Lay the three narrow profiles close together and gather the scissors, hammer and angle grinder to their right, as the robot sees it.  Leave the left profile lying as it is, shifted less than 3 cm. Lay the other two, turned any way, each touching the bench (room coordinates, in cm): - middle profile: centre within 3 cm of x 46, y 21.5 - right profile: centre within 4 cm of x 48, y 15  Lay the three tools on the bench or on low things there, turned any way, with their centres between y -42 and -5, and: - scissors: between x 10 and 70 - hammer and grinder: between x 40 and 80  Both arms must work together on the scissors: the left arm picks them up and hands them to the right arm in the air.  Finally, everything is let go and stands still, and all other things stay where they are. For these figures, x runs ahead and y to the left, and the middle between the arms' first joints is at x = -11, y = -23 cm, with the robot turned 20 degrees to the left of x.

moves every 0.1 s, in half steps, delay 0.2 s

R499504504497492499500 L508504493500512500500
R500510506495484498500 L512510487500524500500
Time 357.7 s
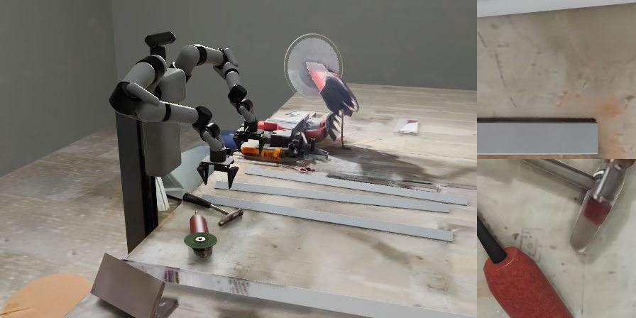C521 R482676648499600501595501468089e414588613 L511675734497600501406497533089e480587802

R496520514490468497494 L525518476500542500500
R500522519486456496494 L530524464499558503500
R500526523486450496491e526484512 L537526459498564501492e528506471
R503526520483448493495e528480513 L538526459498566501492e529510468
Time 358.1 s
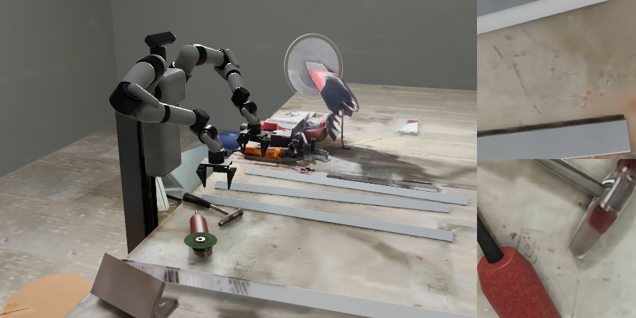C521 R480679650500600496598499483085e415588614 L516678732498600502415498552089e482588801

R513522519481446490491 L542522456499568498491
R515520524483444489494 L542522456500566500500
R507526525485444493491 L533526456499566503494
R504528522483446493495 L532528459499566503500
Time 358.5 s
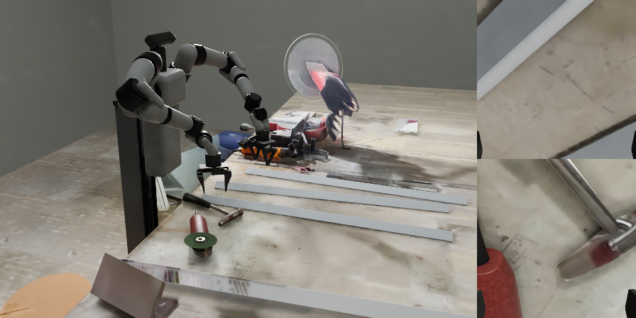C521 R478686655506599486598497519074e419586616 L525683724500600502448498585078e488591795

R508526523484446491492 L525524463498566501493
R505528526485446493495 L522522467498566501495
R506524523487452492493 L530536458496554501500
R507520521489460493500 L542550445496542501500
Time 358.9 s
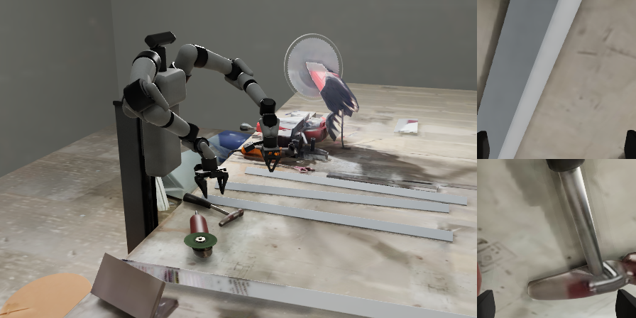C521 R477692659515597480584498555063e424587617 L532688719500600502493498600070e494597787

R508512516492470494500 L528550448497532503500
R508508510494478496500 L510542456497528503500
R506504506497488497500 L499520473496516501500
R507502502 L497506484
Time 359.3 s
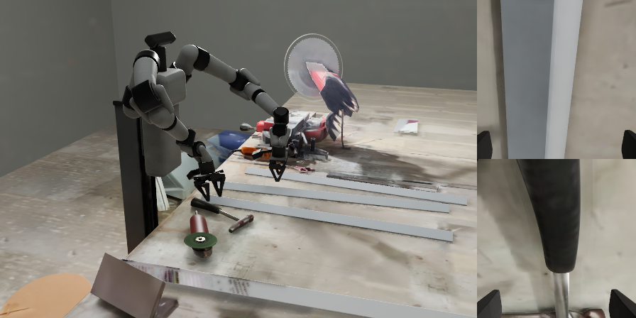C521 R477696663523595478568501573057e429588619 L541696712501600502520497598069e499606776

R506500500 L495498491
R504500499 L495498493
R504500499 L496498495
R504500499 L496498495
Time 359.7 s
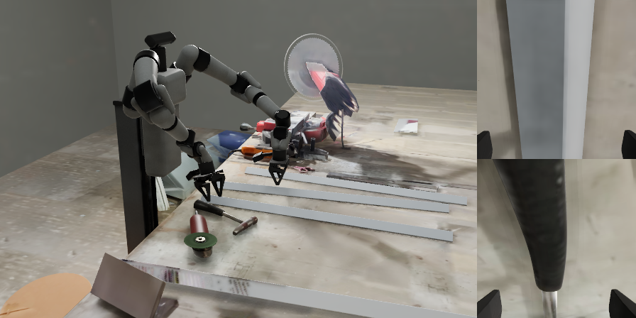C521 R477696663524594478566501575057e430588619 L541698710501600502524498597069e500608773

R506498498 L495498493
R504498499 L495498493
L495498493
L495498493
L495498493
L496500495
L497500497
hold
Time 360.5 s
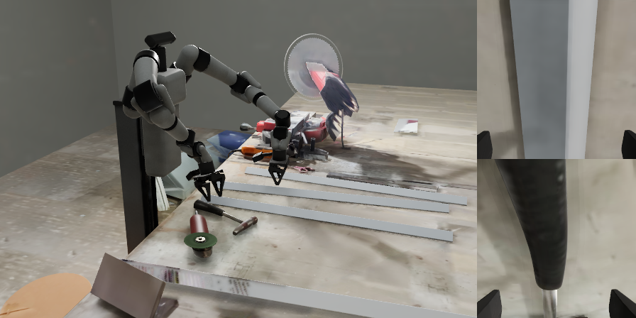C521 R478696663525594477566501575057e430587619 L541698710501600501525498597069e500608773

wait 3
R513504489 L499512498
R524508477 L500524500
R550512455 L501544502
R564516441 L501556502
R570522433 L498548501
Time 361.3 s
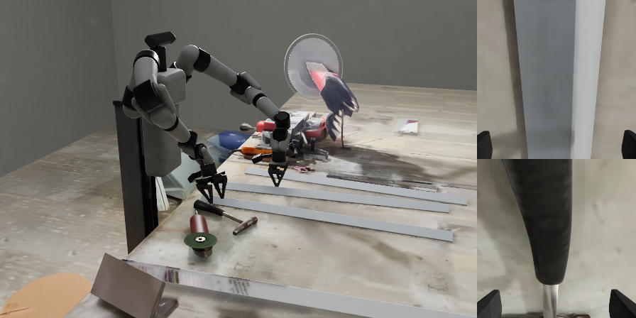C521 R481697660526594477564501576057e430587619 L541701709501600500525499597069e500610773

R561530438 L495536498
R540542464 L499522498
R524548485 L502514499
R507546502 L500514500
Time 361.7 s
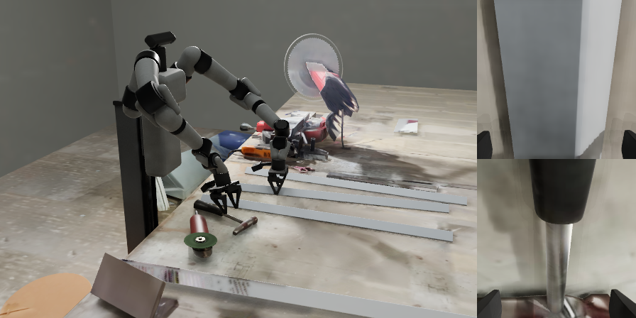C521 R495701646526593476565501576057e433589619 L540709710501600501525499597069e500615770

R509534507 L500514500
R509516501502500499460 L500510500501500502460
R508504504502500499460 L500504500501500502460
R504500505502500499460 L501502502500500500460
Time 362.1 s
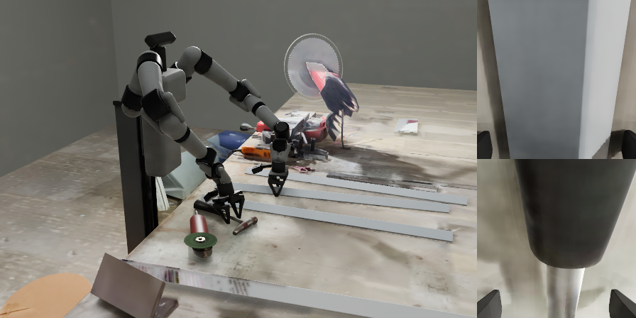C521 R496709644525594477565501576051e436595620 L541711709501600500525499597062e500616770

R504498505502500499477 L498504501500502500460
R503498503502500499487 L499504503502500499460
R503498503502500499487 L499504504502500499460
R503498503502500499487 L501504504
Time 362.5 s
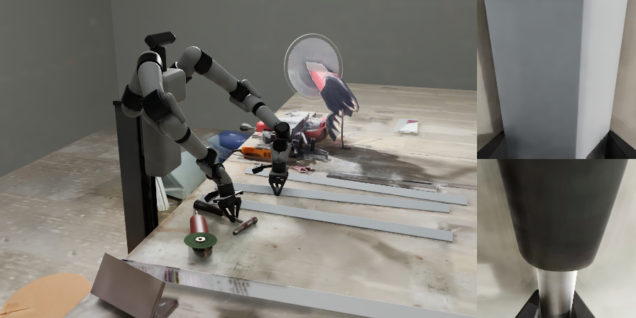C521 R497709644525594477565501576014e436595620 L541711709500600500524500597049e500616769

R503498503 L499502504
R504498505 L499504504
R504500505
R503500503
R503498503 L499502504
R503500503 L499502504
R503500503
R504498505
R504498505
R503500503
R503500503
R503500503
R503500503
R507478502 L503494503
R511460500 L506486504500502500490
R525436493 L509478507
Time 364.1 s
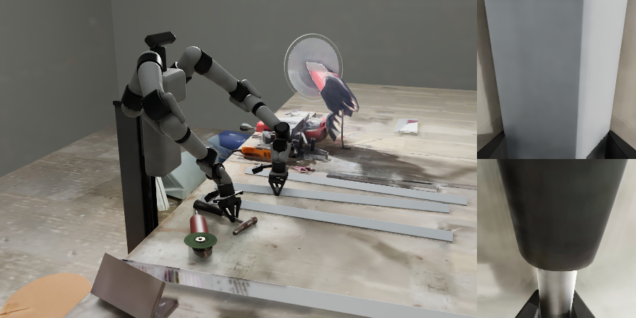C521 R496709644525594477565501576014e436595620 L541711709500600500525500597049e500616769

R546416480 L514472514500504500490
R580432461494504496490 L524476521500506500490
R601460456495502498490 L532484525500506500490
R610486452 L542492530499504498490
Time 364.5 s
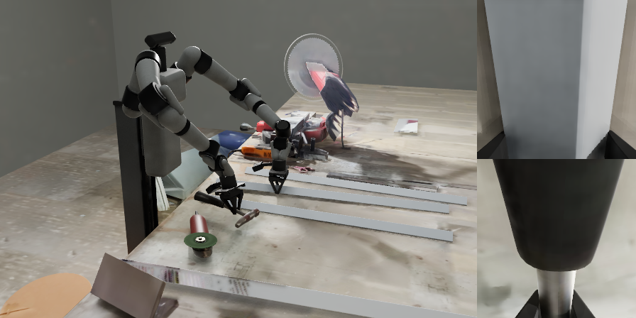C521 R500700644524595480564500577014e435590620 L541709711499600501527499596049e500615770

R611494461499498498490 L542494528497506499490
R616498467 L540492522496506501490
R618496469 L538494523496506501490
R619492471 L533496522498506501490
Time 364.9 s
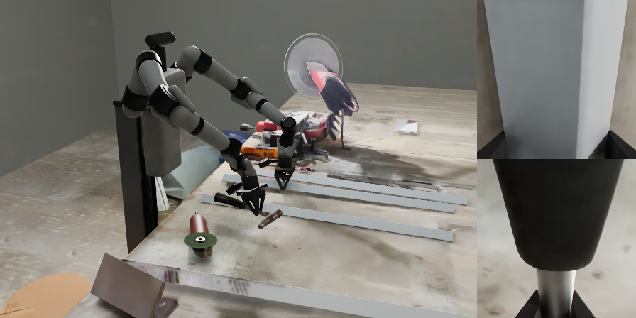C521 R520698634524595479564501577014e444593623 L549708719500600502531498595049e501614769

R615492472499496496490 L531496523
R597498480 L524496515496504501490
R579504489 L521498512496506501490
R549522502 L515500507
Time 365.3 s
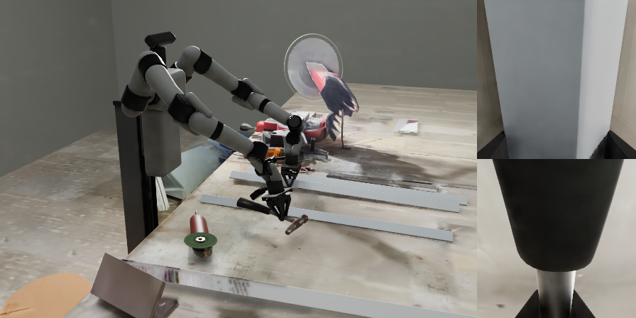C521 R541699625525594478563501578014e457601632 L556708725501600502534498594049e502615765

R529536509 L512500504
R508536512 L507504502
R502526512 L508508506
R505514507 L508510504
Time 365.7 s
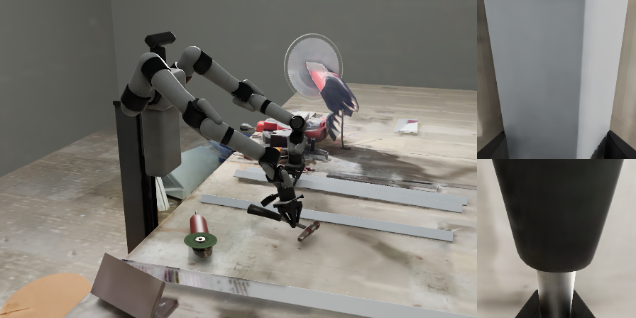C521 R549705624525594479562501578014e466608642 L559709728501600502536498593049e502616762

R507510502 L504510501
R509502501499500496540 L499504496497500503514
R507500502499500498540 L494500496497500503514
R505498502499502498536 L494498496499500503513
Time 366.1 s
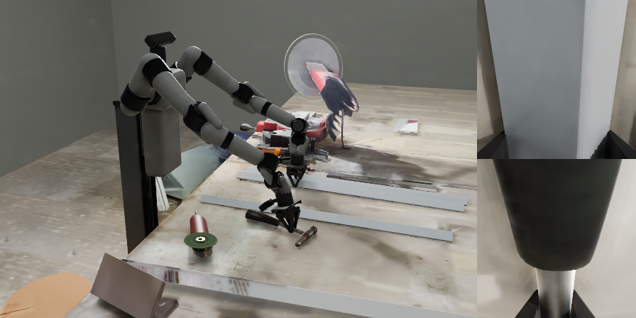C521 R548709625525594479562501578017e466610643 L562710730502600502536498593049e503617759

R503498501499502498516 L495498498
L497496497
R498500494
R497500492
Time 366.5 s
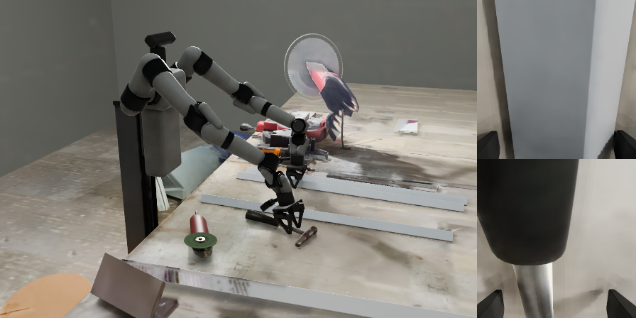C521 R549709626527594480562499579055e466611643 L561710729501600501535499593061e503617759

R498500494
R498500494
R498500494
R498500494
R498500494
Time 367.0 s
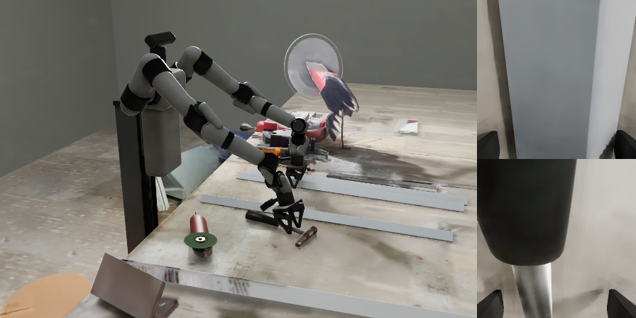C521 R549709626527594480562499579055e466611643 L561710729500600501535499594061e503617759

hold
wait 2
R492478503 L500484500
R486456509 L500466500
R474412511 L501432496
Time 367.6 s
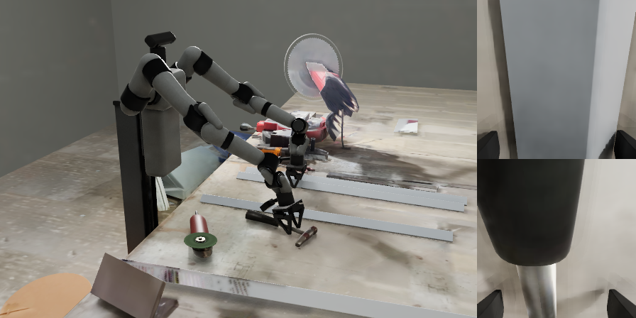C521 R548709626526594479562500578055e465609642 L561710728500600501536500593061e503616760

R463384504 L501408496
R430398482501514502506 L483428459
R406426463503526503506 L468458427
R375462447506534506510 L450488401499498498500
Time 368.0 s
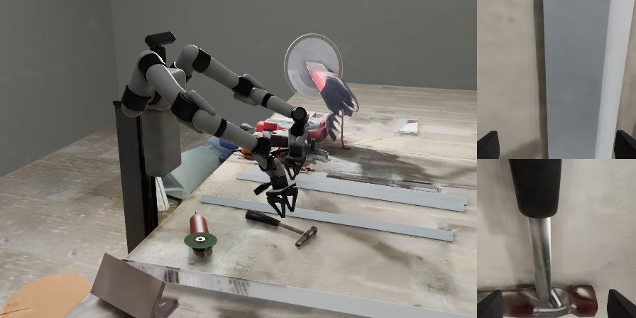C521 R542693631526594480563499578057e456598631 L558698725499600501536500593061e503610764

R364482444506536506508 L449492393
R364482444506538506511 L452488390497498499505
R367480448508538506508 L452486388497498499505
R371476448508536504511 L448490389497500499505
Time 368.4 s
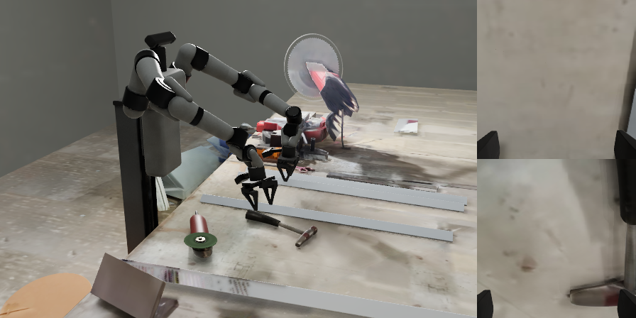C521 R522686625519596480576498565067e440586622 L550695711499600502535499594061e503606764

R369478447508536504508 L446492390
R373480454508542506513 L443494388
R381482457510546505510 L443496388497498499500
R394500463508534504506 L452514407
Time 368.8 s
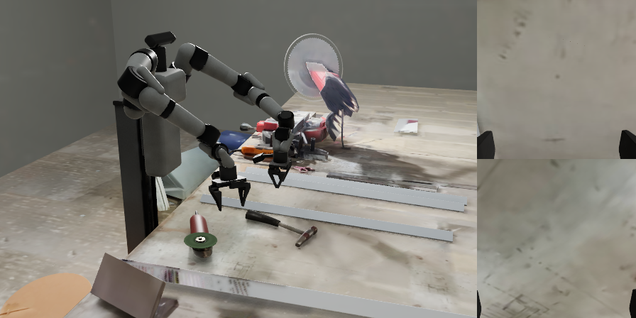C521 R491682615508598482592500540082e418576618 L539693688500600501534499594066e503607755

R399520466505522502500 L459532426
R434532481504516501500 L474542456
R459536491504512501500 L484536474
R487524498502506499500 L495518485
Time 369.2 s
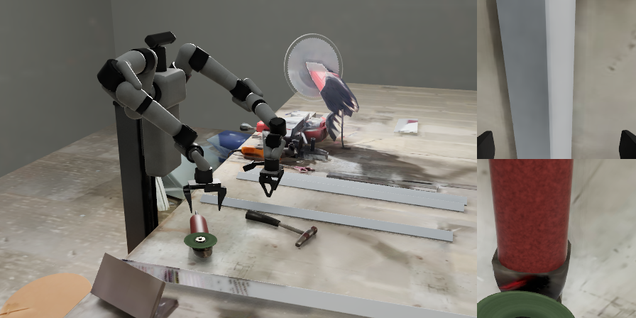C521 R473682608503599485598500521089e405572619 L531694671500600499534500594066e503611746

R494512502 L499506490
L502502493
L502502495
L501502496
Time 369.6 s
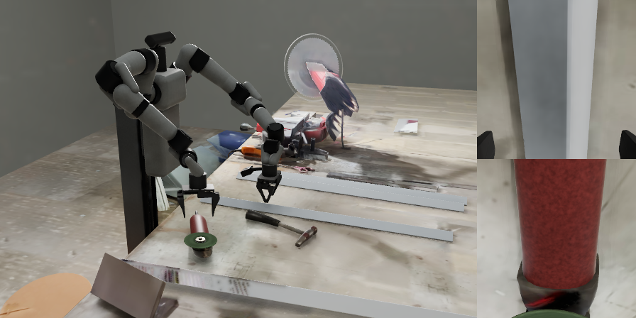C521 R468686607501599486599501516089e403573619 L529699669500600501534499594066e502613743

L501500496
L501502496
L501502496
L501502496
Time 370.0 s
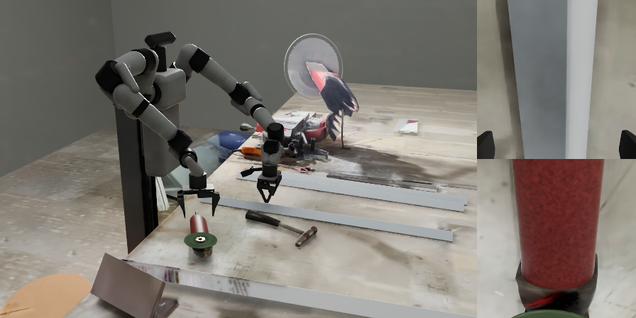C521 R468686607502599486599500515089e404573619 L529699669500600501534499594066e502614743

L499502496
L499500496
L499500496
L501500496
L501500496
R502514499 L500516494
R506530498 L499536496
R505556496 L494548496
R506572494 L494550496
R506568494 L495536491
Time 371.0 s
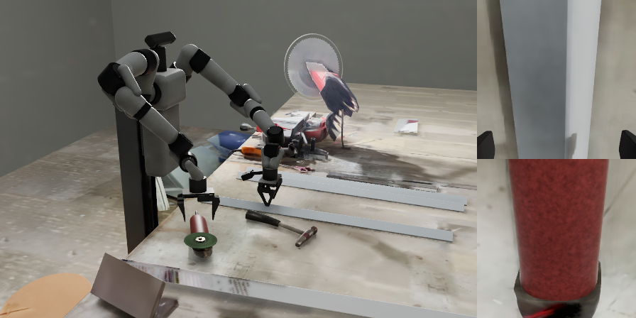C521 R468691607501599487599501515089e406575618 L530704669501600501533498594066e501616741

R507556495 L493522492
R511538496 L495512491
R511530494 L496510495
R509514497499498498460 L497506497499500503460
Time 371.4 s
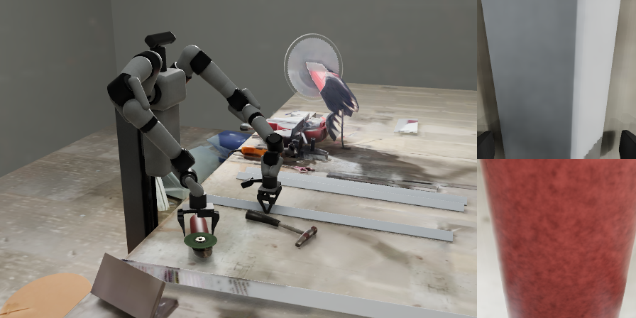C521 R467704606501599487599501514089e413583616 L529710669501600501533498594066e500619738

R509502497499498498460 L497504497499500503460
R509494497499498498460 L499504503500500500460
R501496497498498501460 L496504501500500500460
R502496495498498501460 L498504501498500501460
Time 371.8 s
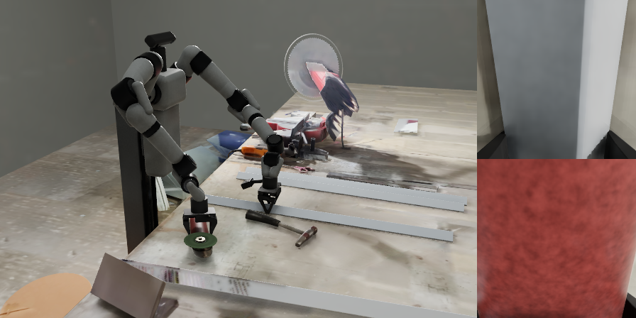C521 R469707606502599487599500515064e415585615 L529711668501600501533499594049e499619737

R503496497500498500460 L497504499499500503460
R502496495 L497504499
R502496495 L496504501
R502496495 L497506503
